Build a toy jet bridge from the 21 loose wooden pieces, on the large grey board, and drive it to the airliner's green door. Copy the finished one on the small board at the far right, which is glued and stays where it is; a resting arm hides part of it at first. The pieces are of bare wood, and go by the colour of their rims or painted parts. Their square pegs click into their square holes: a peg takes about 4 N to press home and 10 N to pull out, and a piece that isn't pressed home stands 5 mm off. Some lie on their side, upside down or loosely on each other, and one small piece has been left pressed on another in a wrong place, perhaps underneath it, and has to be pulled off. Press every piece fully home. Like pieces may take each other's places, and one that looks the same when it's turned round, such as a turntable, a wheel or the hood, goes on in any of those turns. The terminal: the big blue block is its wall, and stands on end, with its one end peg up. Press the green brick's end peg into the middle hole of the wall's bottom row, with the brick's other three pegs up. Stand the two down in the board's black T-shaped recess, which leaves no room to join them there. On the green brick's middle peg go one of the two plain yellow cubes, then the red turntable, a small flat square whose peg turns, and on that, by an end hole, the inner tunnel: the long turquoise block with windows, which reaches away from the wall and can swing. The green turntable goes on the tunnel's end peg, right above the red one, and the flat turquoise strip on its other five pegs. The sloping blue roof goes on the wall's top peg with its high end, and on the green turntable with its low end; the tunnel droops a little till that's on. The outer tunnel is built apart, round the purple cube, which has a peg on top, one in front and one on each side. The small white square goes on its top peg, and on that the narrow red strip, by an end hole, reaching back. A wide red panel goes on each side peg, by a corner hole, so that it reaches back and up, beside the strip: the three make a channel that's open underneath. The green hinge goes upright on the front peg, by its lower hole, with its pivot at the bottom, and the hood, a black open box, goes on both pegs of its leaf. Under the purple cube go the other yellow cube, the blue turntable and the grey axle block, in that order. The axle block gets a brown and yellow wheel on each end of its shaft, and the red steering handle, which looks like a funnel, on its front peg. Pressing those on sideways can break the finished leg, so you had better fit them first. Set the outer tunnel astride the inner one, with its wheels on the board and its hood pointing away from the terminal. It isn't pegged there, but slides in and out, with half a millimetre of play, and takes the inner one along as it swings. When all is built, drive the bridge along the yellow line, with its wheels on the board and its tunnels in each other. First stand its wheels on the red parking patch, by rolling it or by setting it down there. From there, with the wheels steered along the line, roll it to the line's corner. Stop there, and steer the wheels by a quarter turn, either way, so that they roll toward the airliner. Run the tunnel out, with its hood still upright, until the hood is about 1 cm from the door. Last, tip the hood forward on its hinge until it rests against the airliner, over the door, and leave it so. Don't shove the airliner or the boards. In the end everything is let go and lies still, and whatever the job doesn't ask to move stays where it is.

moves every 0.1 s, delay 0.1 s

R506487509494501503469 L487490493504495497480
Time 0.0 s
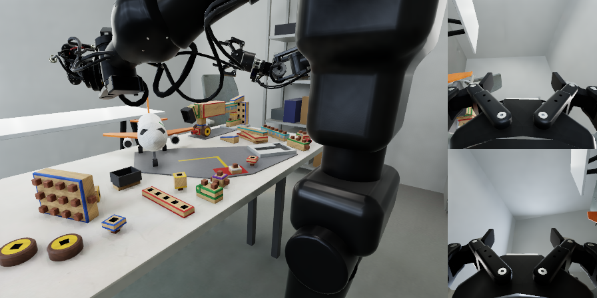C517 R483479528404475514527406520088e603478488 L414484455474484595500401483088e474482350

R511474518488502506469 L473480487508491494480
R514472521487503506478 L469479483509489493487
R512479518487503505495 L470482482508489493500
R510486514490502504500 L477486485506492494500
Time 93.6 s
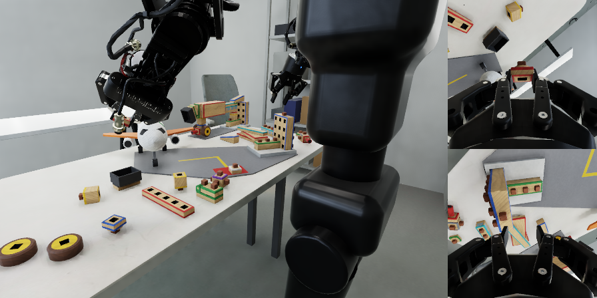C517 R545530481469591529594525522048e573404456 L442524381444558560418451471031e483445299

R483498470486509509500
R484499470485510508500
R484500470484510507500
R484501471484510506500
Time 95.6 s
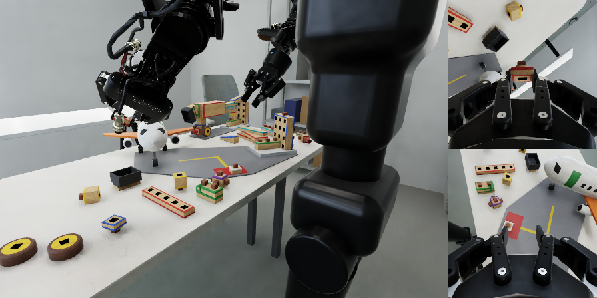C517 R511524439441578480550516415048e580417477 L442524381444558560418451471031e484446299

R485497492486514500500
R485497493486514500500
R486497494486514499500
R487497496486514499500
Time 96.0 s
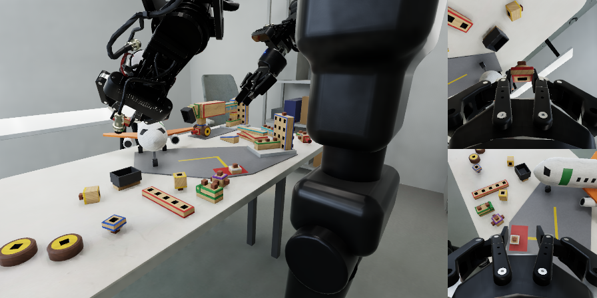C517 R505523437437575478531498405048e579422480 L442524381444558560418451471031e484446299

R487497497486514499500
R489498497487513498500
R493499498492508499500
R493499498493507499500
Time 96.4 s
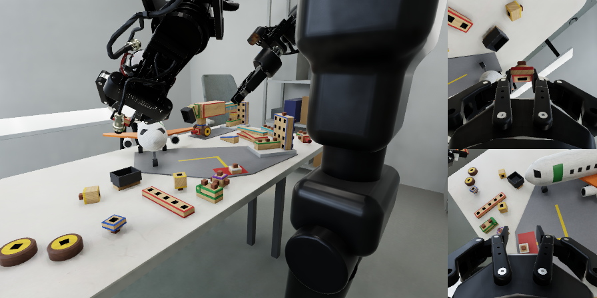C517 R501522437435572477514482403048e579426482 L442524381444558560418451471031e484446299

R492499499491510499500
R492499499491509499500e502512506
R494501500490509498500
R492501501489512498500
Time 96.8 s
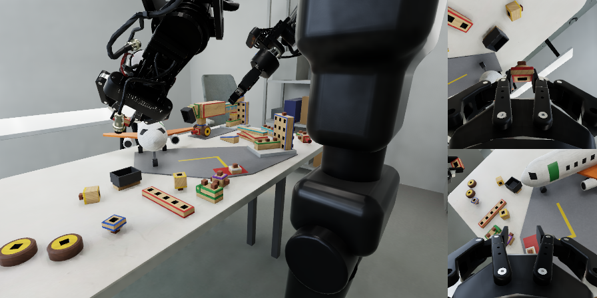C517 R498522437433571477499468405048e579430484 L442524381444558560418451471031e484446298

R493500501491510498500 Le503503497
R497500499496504499500 Le503503497
L502503498
hold
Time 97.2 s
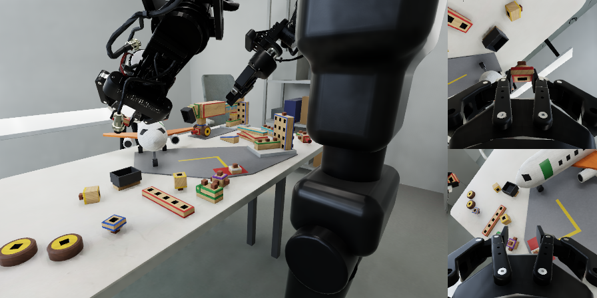C517 R497523438433570477492463407048e580432485 L442524381445558559418451471031e484446298

L499498501
hold
hold
hold
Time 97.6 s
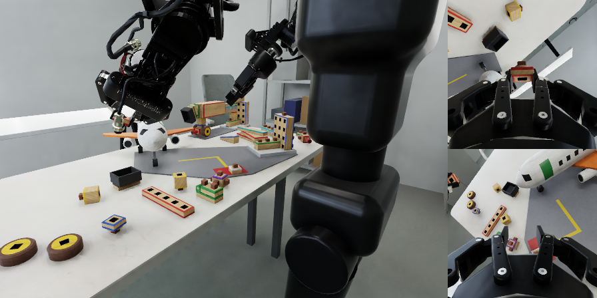C517 R497522437433570477492463408048e580432485 L442524381444558560418451471031e484446298

hold
hold
R497501501495506499500
R494502502489512497500
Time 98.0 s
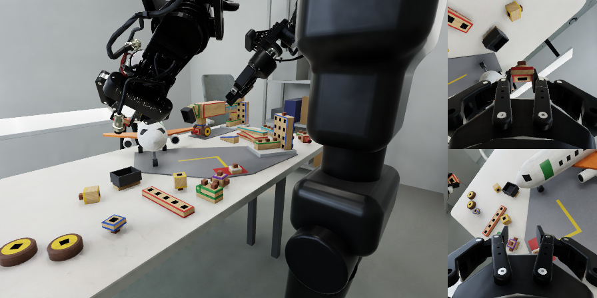C517 R497523437432570477487458410048e580433485 L442524381444558560418451471031e484446298

R494504503487514496500
R494503503487514496500
R494504504487514495500
R495504505487514495500
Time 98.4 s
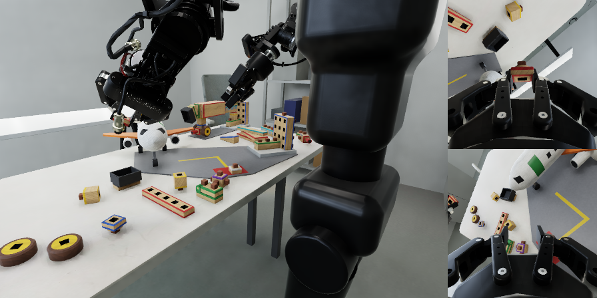C517 R495525438432570478467444424048e580438487 L442524381444558560418451471031e484446298

R496506505487514495500 L500500502500501501490
R497506505487514495500 L501499503500502502490
R498506504487514495500 L502497508500506507490
R498507504487514494500 L504496512500511512490
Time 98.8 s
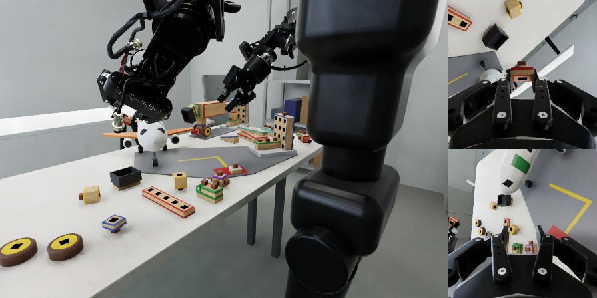C517 R494527440433571478451435442048e581442488 L443522383444555563419447475031e484448298

R499508503487513494500 L506497514499512514490
R499508503487513494500 L506498514499512514490
R501508503487513493500 L507497515499512514490
R501508503487514493500 L507497514499512514490
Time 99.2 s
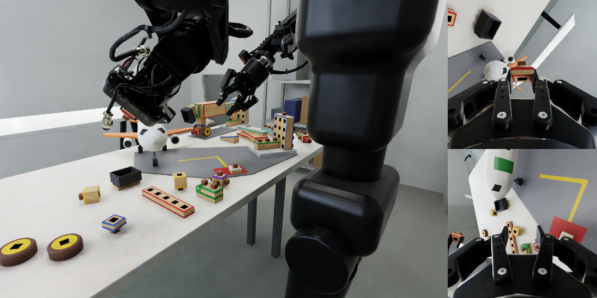C517 R495531440436573476434432469048e582448489 L445519391447542574431428492031e484453298

R502508503487514493500 L508497514499512514490e503515497
R502509502487513493500 L509498513499512514490e504515497
R503509501487512493500 L510500512498511513490
R503509501486512493500 L510499513498511513490
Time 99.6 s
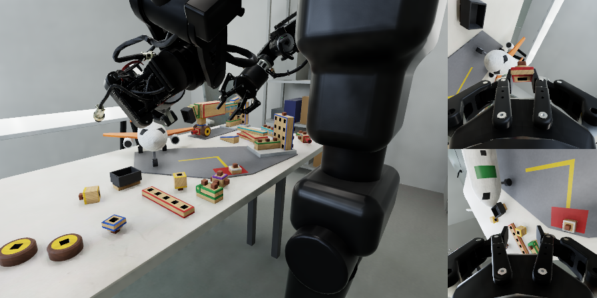C517 R496534439438574474425434491048e583452490 L449517397453534581445417503031e484457298

R504509500486513493500 L509497514499512514490
R504509500487513492500 L509497514499512515490
R505508498486512492500 L510498513498512515490e503513499
R504507498486511492500 L511498513498512515490e504513499
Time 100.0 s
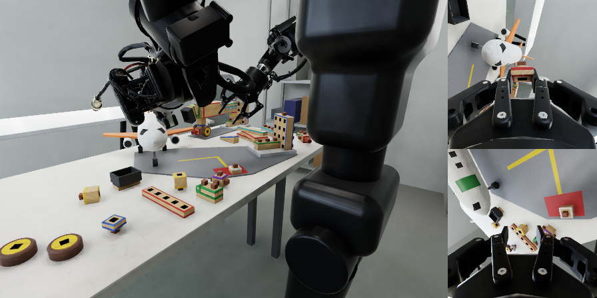C517 R498538438441575470419444518048e585457490 L454514404462526589466407513031e483461299

R505508497486511492500 L511500511499511514490
R505507497486512493500 L512500512499511514490
R506507497486512492500 L512499512498511515490
R505506497486511492500 L512499512498512515490
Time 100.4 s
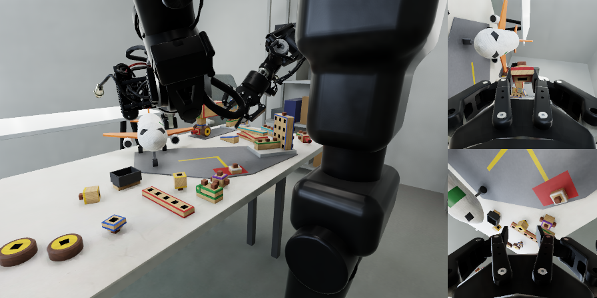C517 R501541435444574463418460541048e588462490 L459513409472521594490402519031e484464300

R504505496486511492500 L511499512499512515490
R505505495486511492500 L511499512499511515490e501510503
R505504495485511492500 L512500511499511515490e501510502
R505503495485510492500 L512501509499511515490
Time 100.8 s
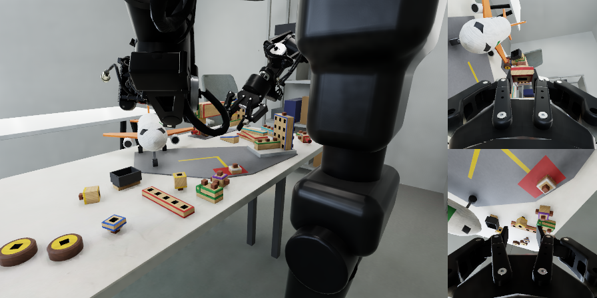C517 R503542431447572455423482562048e590467490 L466512415486517597519404520031e483467302

R505503495485510492500 L512502509498511515490
R504502495485510493500 L513500510499511516490
R504501495485511493500 L513501510499512516490
R503500495485510492500 L512501509499512515490
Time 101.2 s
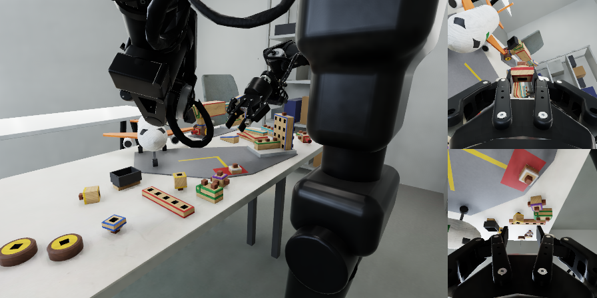C517 R505542427447566447432505574048e593471490 L473512419499517598543411516031e481469304

R503499496485510492500 L511501509499511515490
R502498496485510493500 L511502508499511516490
R502498495484510493500 L511503508499511516490e498505505
R502498497484510493500 L511503508499511516490e498505505
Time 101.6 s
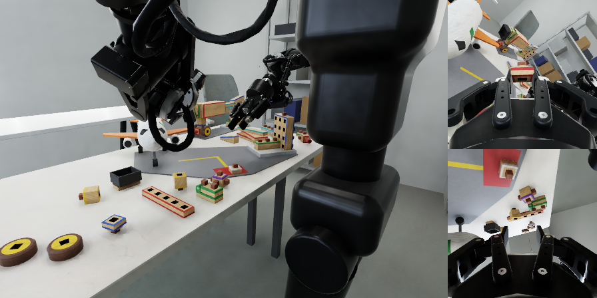C517 R505540424446559440445529578048e596475489 L479513422511520597565424508031e479470307

R501497497484510493500 L511503507499511515490
R501496498484510494500 L511503506499511515490
R500495499484509494500 L510503506499511516490
R500494500484509494500 L510503506499511516490
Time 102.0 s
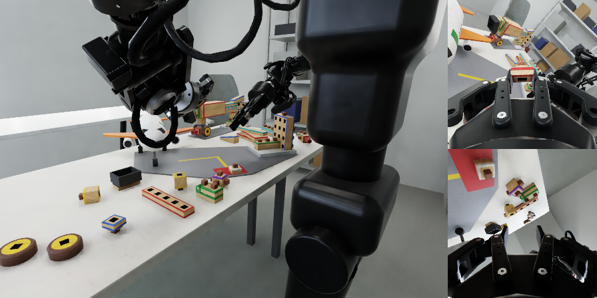C517 R505537422443550435457549576048e599479488 L484515424520524595579439499031e478470310

R499493501484510494500 L509504506499511516490
R499494501484510494500 L509505506499511516490
R499494503484510495500 L508505505499511516490
R499493504484510495500 L508504505499511515490
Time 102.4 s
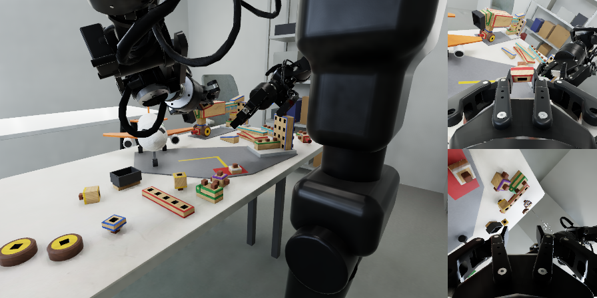C517 R504533421437538432471569566048e603482486 L489517426528531591590459486031e476470313

R498492506484510495500 L507504504499511515490
R497492507484510496500 L507504504500512516490
R497492508484510496500 L506505504499512516490
R498492509483510496500 L506505504499511516490
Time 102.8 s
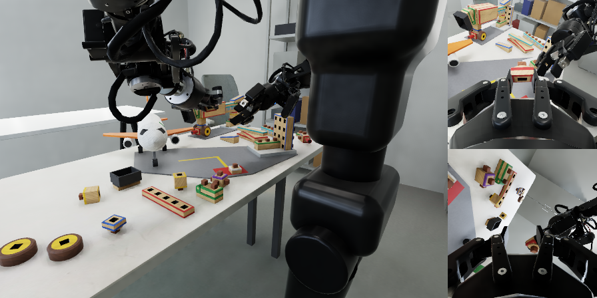C517 R502528423430526434484585551048e607485484 L493520427535539585593480471031e474469317

R498492511483510497500 L505505504499511516490
R498494511485510497500 L505505503499511514490
R499497508491506498500 L504502503500507509490
R497498504494504499500 L502502502500505507490
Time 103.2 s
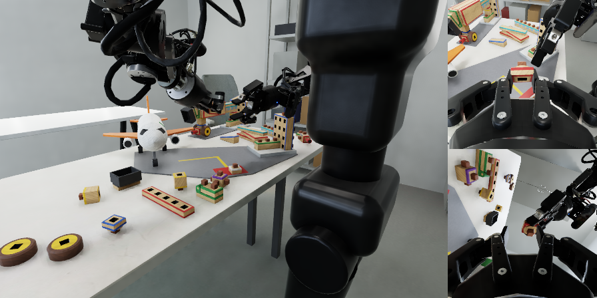C517 R501524427423516438492594534048e610488482 L496522428538547580591498458031e472467321

R493498502494504499500 L502503501499505507490
R492498500494505499500 L502502501499506508490e495490508
R493498500495504499500e501509493 L502502501500506508490e495489508
R497498499497502499500 L501503502500508511490
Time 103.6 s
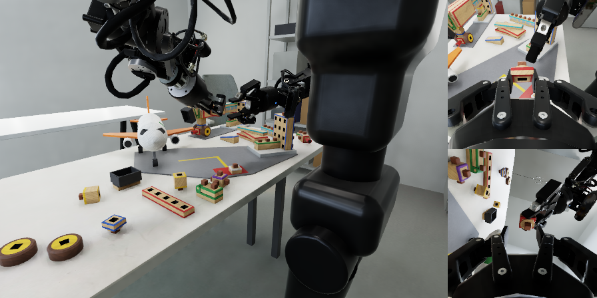C517 R498523428420512442495596527048e611490481 L497524428539551577587507451031e470465323

L502504502499510514490
L502502502499507509490
L501499501500503503490
hold
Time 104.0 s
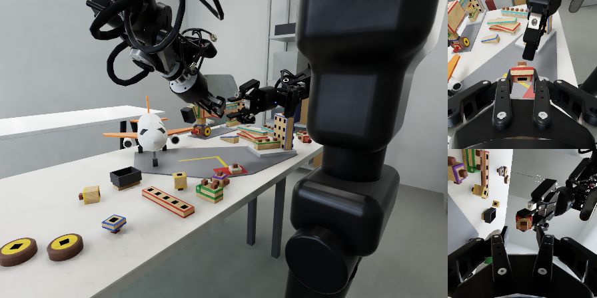C517 R498523427419512442496596526048e611491480 L498525428539556573581517443031e469463326

hold
hold
R493501496
R488502492
R488501491
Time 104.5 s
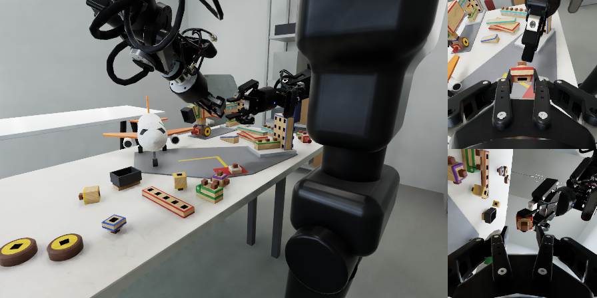C517 R496523426419512442496597526048e609492480 L498525428539557573580517443031e469463326

R490501492
R492502494
R493501494
R494502495
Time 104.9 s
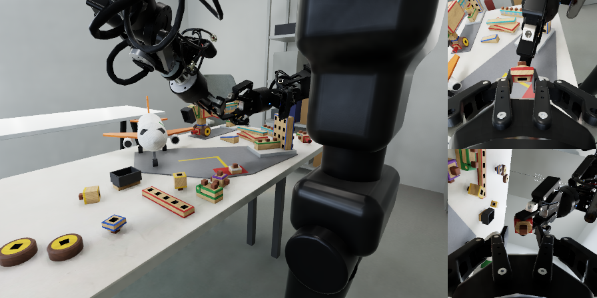C517 R492523424419512442496597526048e606494478 L498525428539557573580517443031e469463326

R496501496
R496502497
R495502496
R495502495
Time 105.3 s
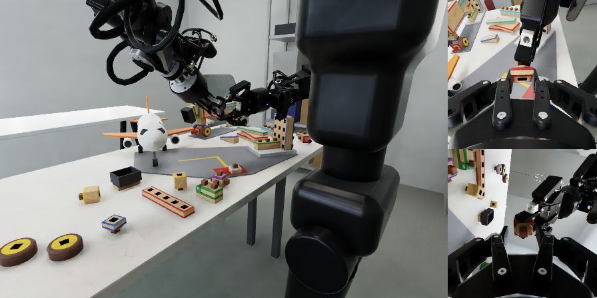C517 R490523422419512442496597526048e604494478 L498525428539557573580517443031e469463326

R497501497500500500460
R499501499500500500460
R500501500500500500464
R500502500501500500469
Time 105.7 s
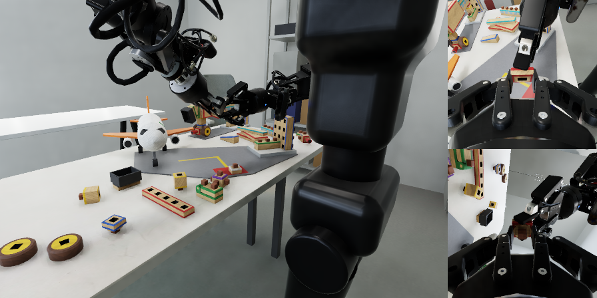C517 R490523422419511442495597525031e603495477 L498525428539557572580517443031e469463326

R500502500501500500469
R501502500501500500469
hold
hold
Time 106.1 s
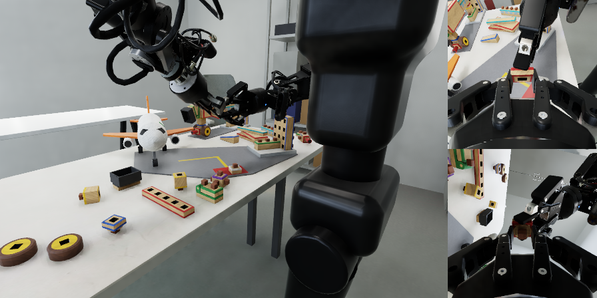C517 R490523422419511443495597526031e603495477 L498525428539557572580517443031e469463326

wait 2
L500500500500500500521
L500500500499500500521
L494492489499500499518
R499498501 L487485477498500499500
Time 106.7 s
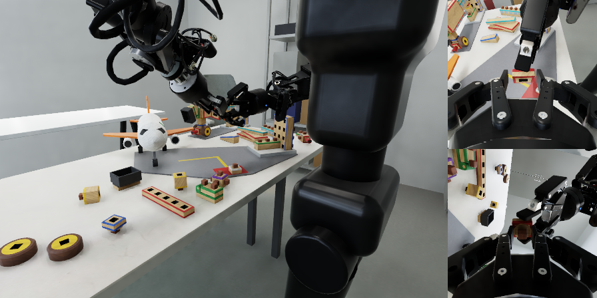C517 R490524422419512442495596527031e603495477 L498524427540557572580516442050e469461325

L485487479e502476486
L488500481492500499507e498480499
L490511478484503497507
R500499504506500501490 L487520477482503498500
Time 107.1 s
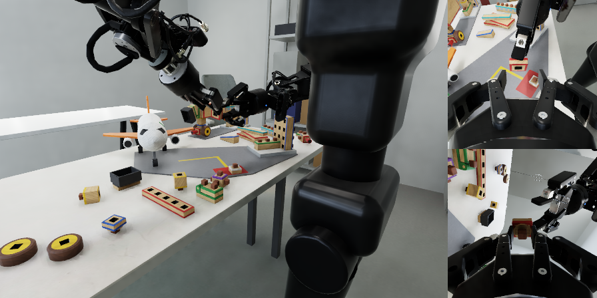C517 R490524422419512442496596526031e604494478 L493523417543564564579506439056e469454324

R502499508513501502490 L488525479483504500500
R502498506510501502490 L492518486489503501500
R502497506509500501490 L486517486490504505500
R501498508512501501490 L485523482489504505500
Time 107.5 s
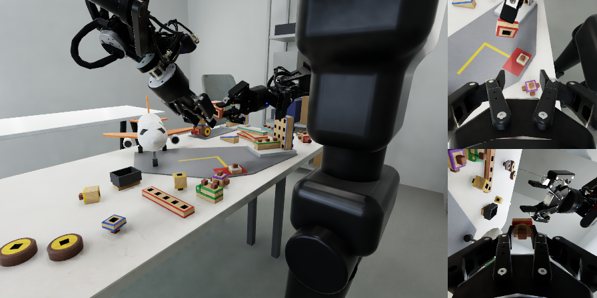C517 R491524424418519446495592540031e605492480 L490532410546574549577495436056e467446334

R501497508511501502490 L485522482489504505500
R502496507511502503490 L483520483490505506500
R502497509512502503490 L479522481489506508500
R502497507510502502490 L480519483490506508500
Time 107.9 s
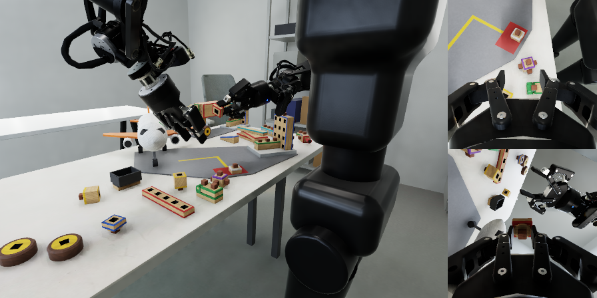C517 R491524429416525452493583555031e607489482 L483542402542584535573491433056e467440346

R502496509511502502490 L478516484491506509500
R502495509513502503490 L474516482490506510500
R501495508511502503490 L477514485492505508500e506499526
R502495508510503503490 L474511487492506509500
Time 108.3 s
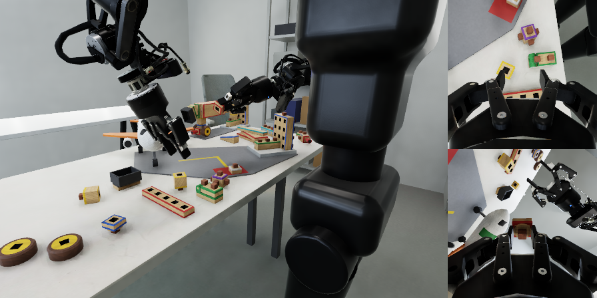C517 R491523433414529459493573568031e609487483 L474548395534592521569491428056e469439356

R502493511511504504490 L469511486492507511500
R502494509509503504490 L473508489494506509500
R502494508509503504490 L473508490494506510500
R502492511511504505490 L467508489493507512500
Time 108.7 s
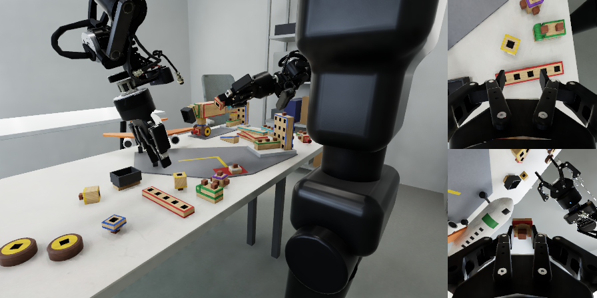C517 R491519439409529470492560580031e611485484 L461553389520598509563494422056e471440364

R502493508509503504490 L473506493494505509500
R502498503504502502490 L471505494495506510500
L466506493494508512500
L472504496496506510500e506507516
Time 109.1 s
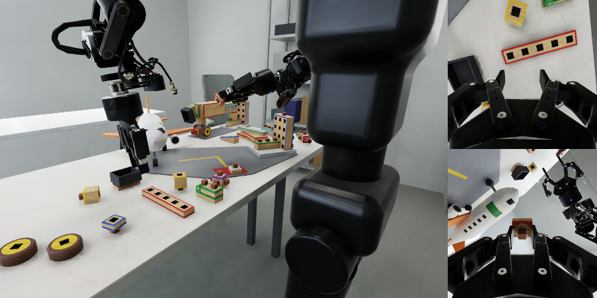C517 R491518441408528474493555583031e612485485 L450555387507600501557497418056e472442368

L472504499496506510500e507508517
L466504499495508512500
L473503501496506510500
L477503501497505509500
